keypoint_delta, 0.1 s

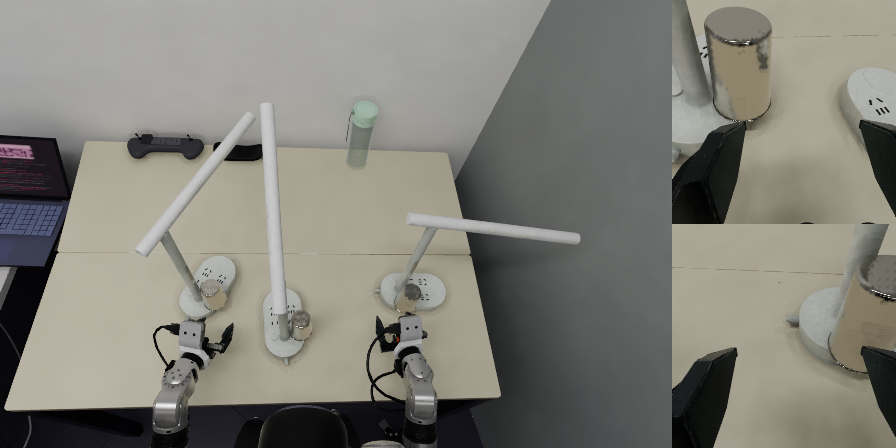R 209 926 317, -18 40 90, 98 4 18, 70. L -200 926 291, 26 41 87, 96 -17 -21, 66. Camera 1023, 7 85 52, 100 -8 0

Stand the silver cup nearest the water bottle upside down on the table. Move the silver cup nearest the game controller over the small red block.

R502489500543506518537503486 L523495505454508523458499491
